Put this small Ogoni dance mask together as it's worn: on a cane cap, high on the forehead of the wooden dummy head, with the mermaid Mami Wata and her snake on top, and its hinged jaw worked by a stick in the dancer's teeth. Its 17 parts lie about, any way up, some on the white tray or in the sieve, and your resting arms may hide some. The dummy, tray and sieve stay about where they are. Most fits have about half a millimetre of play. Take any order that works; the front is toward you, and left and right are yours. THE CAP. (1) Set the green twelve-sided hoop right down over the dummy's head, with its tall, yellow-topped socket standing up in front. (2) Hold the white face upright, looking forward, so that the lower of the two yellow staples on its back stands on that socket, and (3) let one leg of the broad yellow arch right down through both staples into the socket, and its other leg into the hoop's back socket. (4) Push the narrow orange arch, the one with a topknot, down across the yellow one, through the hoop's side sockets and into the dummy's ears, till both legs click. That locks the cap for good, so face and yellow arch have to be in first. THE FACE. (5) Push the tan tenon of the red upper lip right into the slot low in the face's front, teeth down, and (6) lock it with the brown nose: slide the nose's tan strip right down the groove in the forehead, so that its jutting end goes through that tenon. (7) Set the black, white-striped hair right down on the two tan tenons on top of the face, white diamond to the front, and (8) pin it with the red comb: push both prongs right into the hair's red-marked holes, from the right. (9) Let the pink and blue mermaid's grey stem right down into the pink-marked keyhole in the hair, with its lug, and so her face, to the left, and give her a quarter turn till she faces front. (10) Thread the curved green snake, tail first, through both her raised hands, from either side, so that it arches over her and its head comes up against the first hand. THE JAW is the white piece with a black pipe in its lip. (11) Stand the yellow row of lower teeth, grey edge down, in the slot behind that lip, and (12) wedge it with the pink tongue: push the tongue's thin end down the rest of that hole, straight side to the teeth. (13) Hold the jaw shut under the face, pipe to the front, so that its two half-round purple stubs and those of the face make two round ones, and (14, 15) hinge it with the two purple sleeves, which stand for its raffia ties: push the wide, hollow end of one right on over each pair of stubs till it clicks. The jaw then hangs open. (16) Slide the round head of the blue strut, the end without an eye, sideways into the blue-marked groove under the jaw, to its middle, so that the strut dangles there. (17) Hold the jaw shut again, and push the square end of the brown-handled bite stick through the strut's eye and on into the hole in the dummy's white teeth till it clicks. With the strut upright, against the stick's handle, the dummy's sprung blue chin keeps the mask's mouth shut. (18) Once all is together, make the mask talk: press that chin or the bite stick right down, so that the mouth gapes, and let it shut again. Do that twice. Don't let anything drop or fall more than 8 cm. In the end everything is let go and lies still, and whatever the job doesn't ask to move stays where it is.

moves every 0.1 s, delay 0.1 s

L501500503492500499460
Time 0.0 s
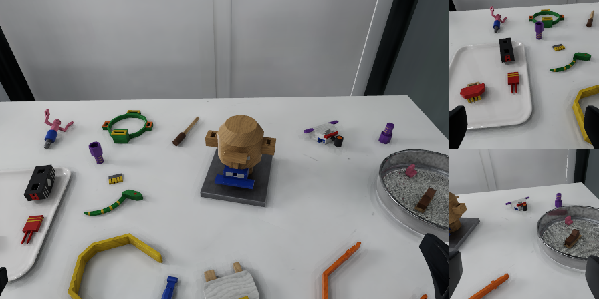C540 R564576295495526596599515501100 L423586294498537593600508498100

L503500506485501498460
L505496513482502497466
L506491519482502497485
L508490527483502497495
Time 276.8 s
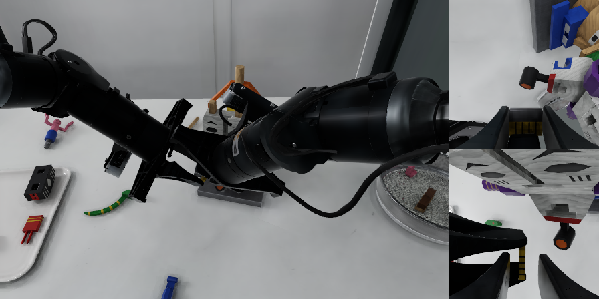C540 R490581332454573550581558491022 L492584336567573509534458584027

R500499500501500500485
R500500500500500500485
R500500500500500500495
hold
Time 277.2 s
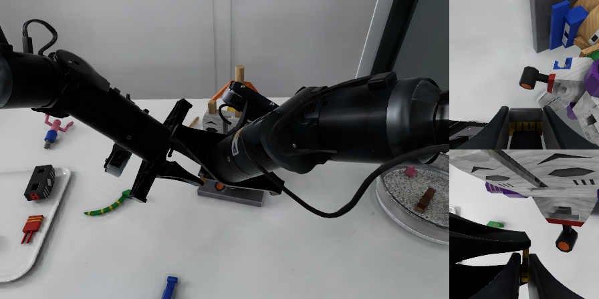C540 R490580332454573551581558491005 L493584336567573509535458584027

hold
hold
R501501499500500500496
hold
hold
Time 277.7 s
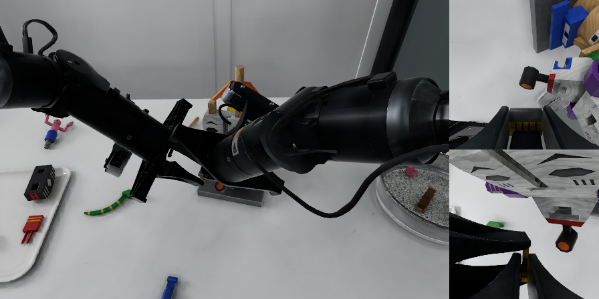C540 R490580332454573551581558491004 L493584336567573509534458584027

hold
hold
hold
hold
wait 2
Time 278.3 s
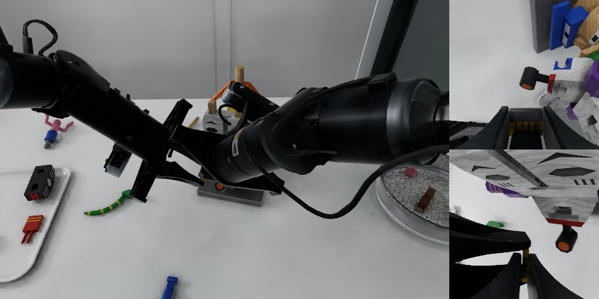C540 R490580332454573551581558492004 L493584336567573509535458584027

L500500500500500500517
L500500500500500500517
L493493500500500500513
R499498501 L485485499
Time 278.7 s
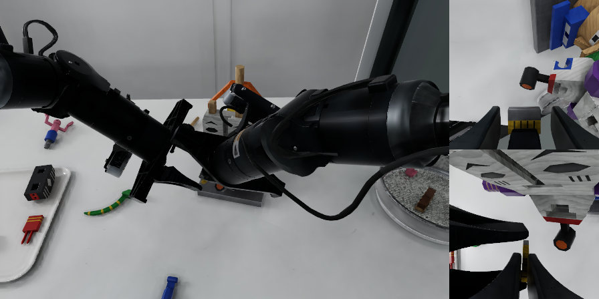C540 R490581332454573551581558491004 L493584336567573509534458584043

R499498501 L478478498504502501500
R499498501 L473476496508505502500
R499498501 L473477495514508504500
R499498501 L473479493519511505500
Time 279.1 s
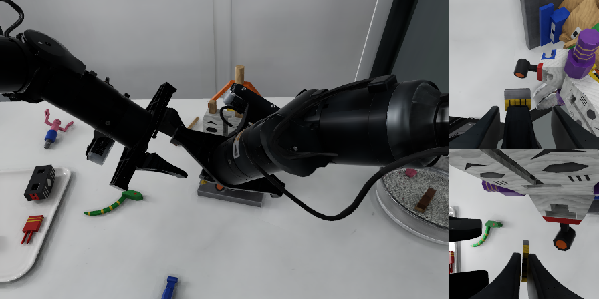C540 R490581332454573551581558491004 L485575337567572515535451580043

L475482492521512506500
L476483491521513507500
R500498500502495493497 L477484492521513507507
R501499500503490487497 L478485492521513508507
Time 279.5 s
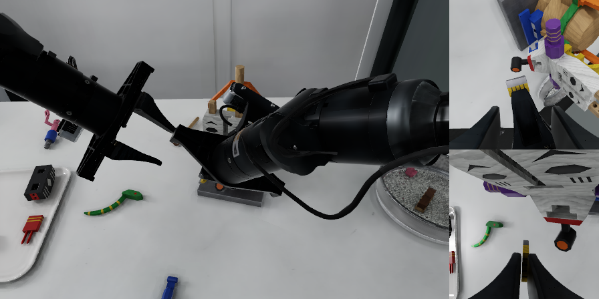C540 R490581332454573551581558491004 L479568335566571523545437564045

R502499500504487482497 L478486492521513509500
R503502499503486480497 L479486491521513509500
R504503499503486479497 L479486491521513510500
R504503499502486479497 L479486491521512510500
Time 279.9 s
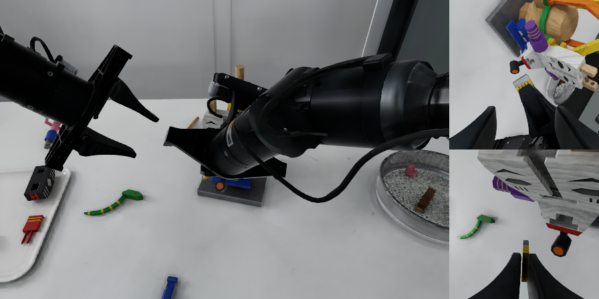C540 R490579332460578548590543505004 L473561332564570532557429541049

R504503500503486479497 L479486490521512510500
R504503500503486479497 L479486490521512510500
R504504501503486479497 L479486490521511511500
R504504501503486479497 L480486489521511511500
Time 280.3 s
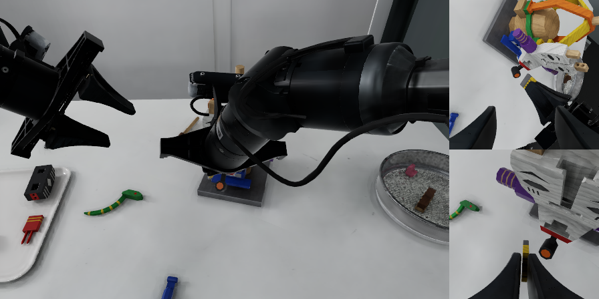C540 R492580331472584546595519524004 L467554328562566542568428512049

R504504501504485480497 L480487489521511511500
R504504501504485480497 L480487490521510511500
R503504502504485480497 L481486491521510512500
R503504502504485480497 L483486491521510511500
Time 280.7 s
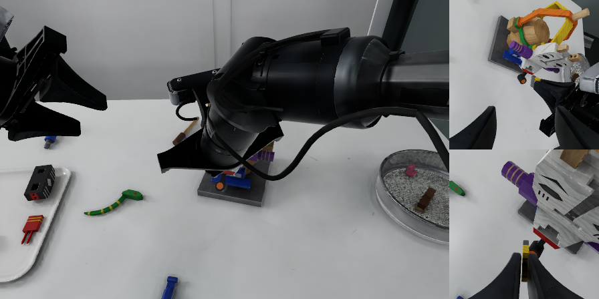C540 R493580331482587546591497540004 L460549324560561551576436488049

R503504502504485480497 L485486492520510511500
R503504501504486481497 L487488492519510511500
R502503501503490486497 L492493494513507508500
R502503501503490486497 L494496495512508509500
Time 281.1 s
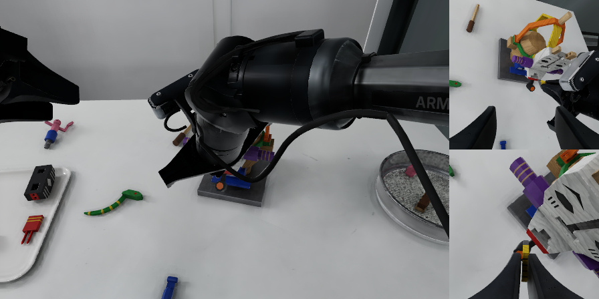C540 R495581331492587548581478554004 L456544322558556559580450468049

R501503501503489485497 L494497496513510510500
R501504501503486482497 L496498498510508508500
R502504501504486480497 L498500498505505505500
R502504502504485480497 L500502499501502502500
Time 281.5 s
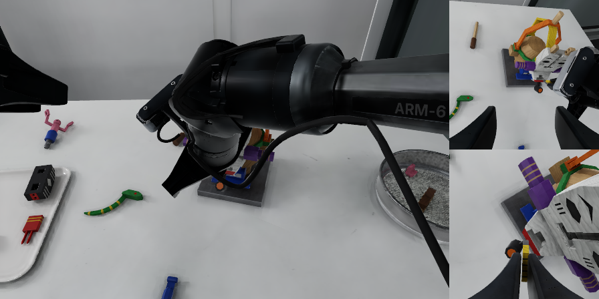C540 R495582332498586551570465562004 L455542321558554561581461457049

R502504502504486480497 L500502499
R502504502503486480497 L500502499
R502504502503486479497 L499502499
R502504502503487479497 L500502499
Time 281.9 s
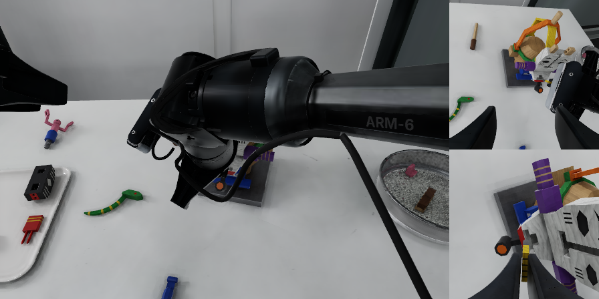C540 R497582332507583555549449571004 L455542321558554561581461456049

R501504501503487479497 L500502499
R502506502502491484497 L500502500
R503508504502494489497
R503509506501497493497
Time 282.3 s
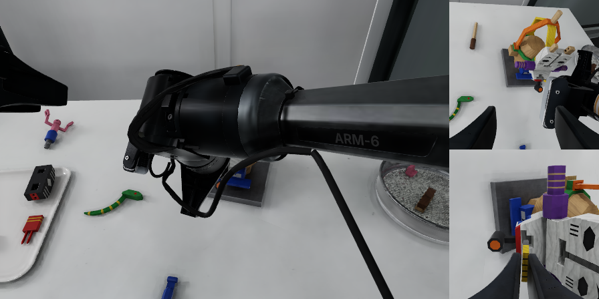C540 R498583333515579559527439575004 L455542321559554561581461456049

R503510506501498495497
R503509504500499496497
R502507502
R501506501
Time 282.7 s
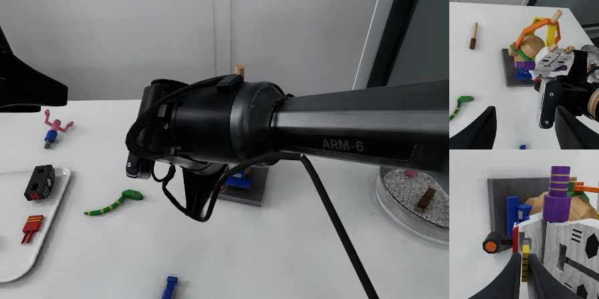C540 R498585334517578560522437575004 L455543321559554561581461456049

R501505500
R501505500
R501504500
R501503500
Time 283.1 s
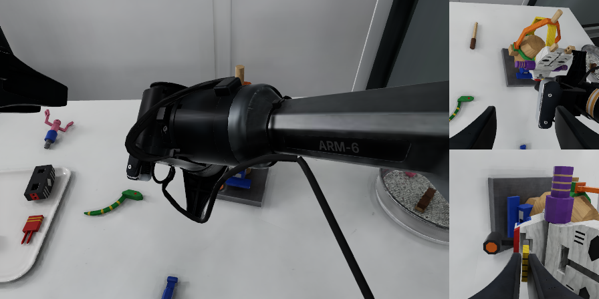C540 R498585334517578560521437575004 L455543321559554561581462456049

R501502500
R501502500
hold
hold
hold
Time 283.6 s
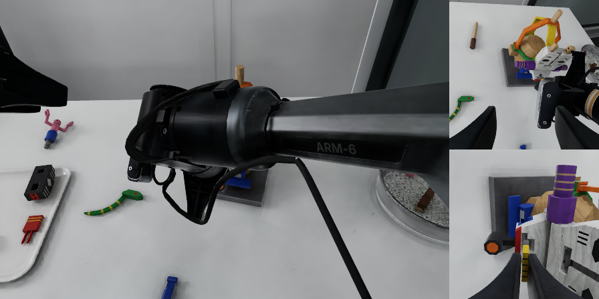C540 R498586334518578560521437575004 L455543321559554560581462456049

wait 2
R501503501
R501505503499499499497
R502506504
R502505504
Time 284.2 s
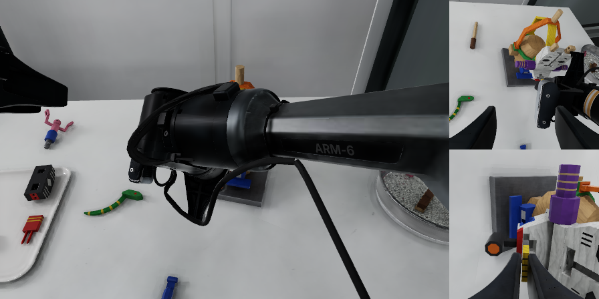C540 R499587334518578560521438575004 L455543321559554560581461456049

R501504503
R501503502
R501502501
R500501501
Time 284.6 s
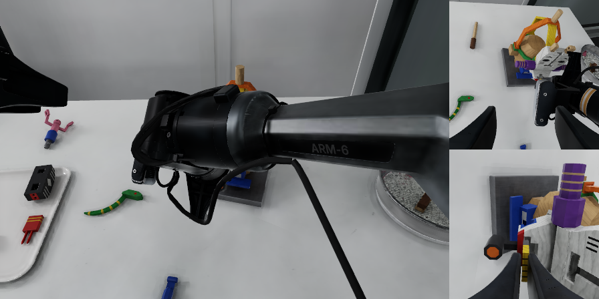C540 R499588335518578559521438576004 L455543321559554560581461456049

hold
hold
R500500502
hold
hold
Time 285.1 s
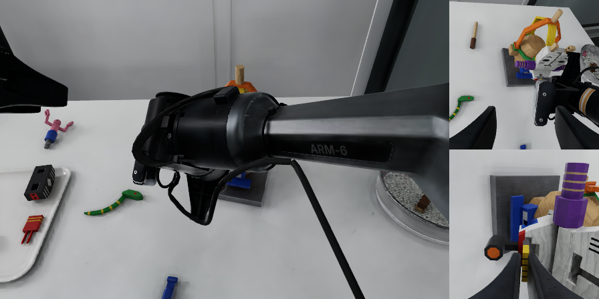C540 R499589335518578559521438576004 L455543321559554560581461456049

R500500501
R500501502
R500501502
R500502502
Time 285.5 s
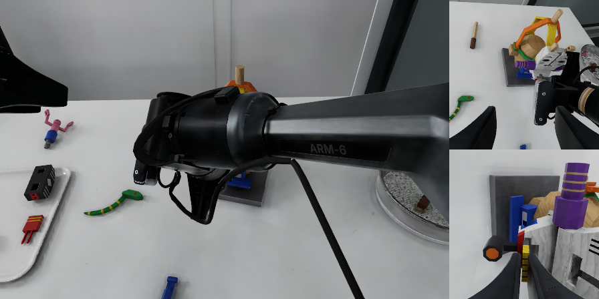C540 R499589336518578559520438576004 L455543321559554560581461456049

R501503503
R501503503
R501504503
R501505503
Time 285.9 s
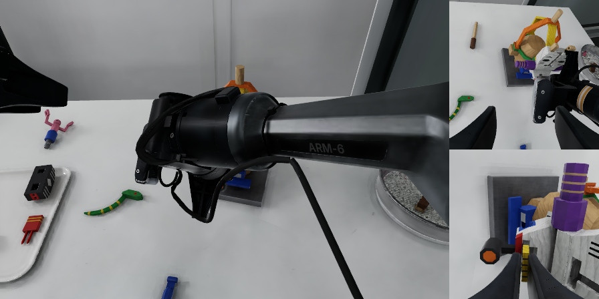C540 R500590337518578560520438576004 L455543321559554560581461456049

R501505503
R501505503
R501505502
R501505503
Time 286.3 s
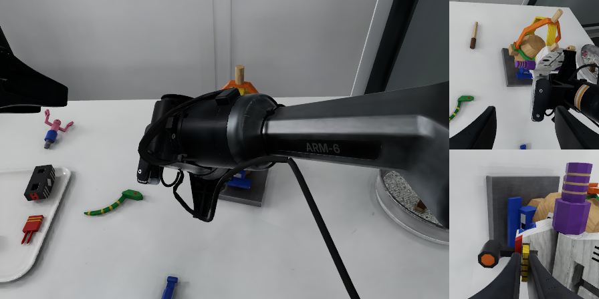C540 R500590338518578560520438576004 L455543321559554560581461456049

R501504502
R501504502
R501504502
R501504502
R501504502
R500500500
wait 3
R500500500500500500517
R499500499500500500517
R498493493500500500512
R496484486
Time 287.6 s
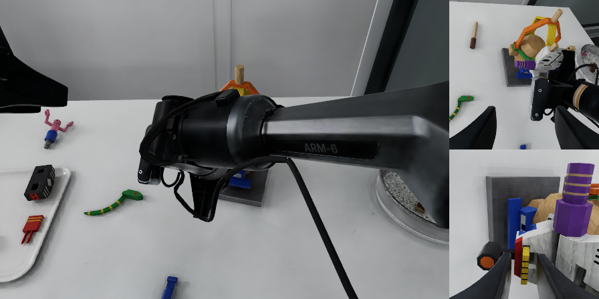C540 R500591338518578559520438576019 L455543321559554560581461456049

R497477481501503503500
R497472478502506507500
R507473481503512511500
R518478484504518514500
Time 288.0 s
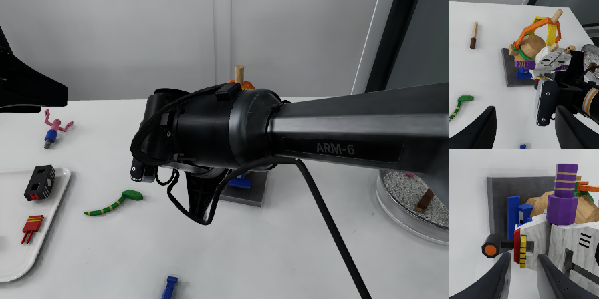C540 R499585334517577561526437573020 L455543321559554560581461456049

R532485488503521513500
R540488491503523512500
R546490496503524510500
R548492498504524509500
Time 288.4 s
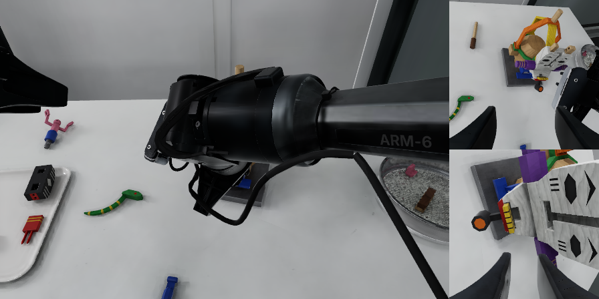C540 R506582332519578560547439564020 L455543321559554560581461456049

R537493499503517506500
R537495499503517506500
R539496500503518506500
R533496500502516506500
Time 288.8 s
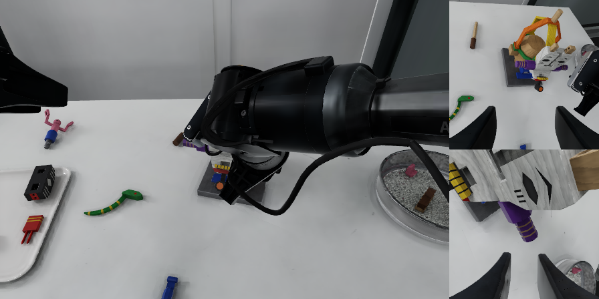C540 R518581333526578558564441550020 L455543321559554560581461456049

R535497501502517506500
R538498502503519506500
R531499500502516505500
R532501501502517506500
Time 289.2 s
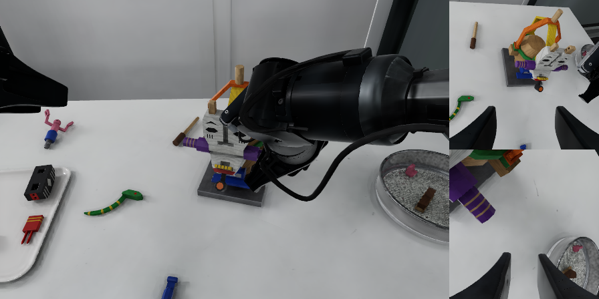C540 R530582336533578554576445534020 L455543321559554560581461456049

R536501502502519507500
R528500501502515506500
R529502501502517506500
R532505503502519507500
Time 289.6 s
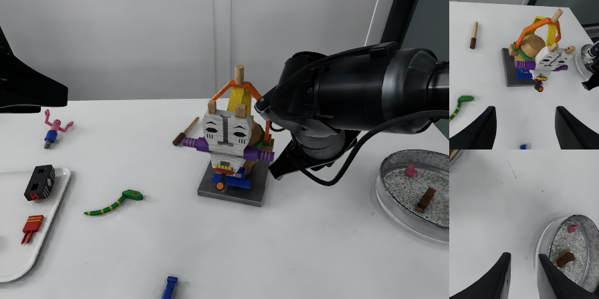C540 R540582338539578549583447519020 L455543321559554560581461456049

R538508505503523508500
R540510506503524509500
R538513506503524509500
R537514507503524509500
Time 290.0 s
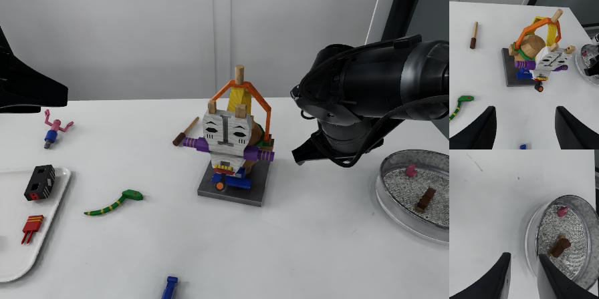C540 R551584342543579543588453497020 L455543321559554560581461456049

R535515509503524509500
R534514511504524509500
R532513514505524509500
R531513515506524509500
